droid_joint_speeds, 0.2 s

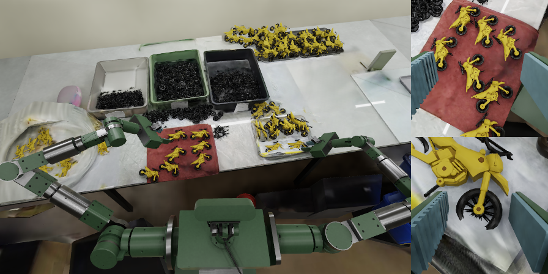R joints 2 16 -14 -88 115 50 -43, 514 -526 26, 38 41 -83, 72 -70 -1, 48. L joints -51 41 23 -120 -121 55 -8, 447 238 268, 32 -49 -81, -84 -54 -1, 68. Camera -110 46 1136, 53 0 -85, -2 -100 -1

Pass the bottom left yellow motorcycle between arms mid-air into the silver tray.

[0.00, 0.00, 0.00, 0.00, 0.00, 0.00, 0.00, 0.40, 0.00, 0.00, 0.00, 0.00, 0.00, 0.00, 0.00, 0.22]
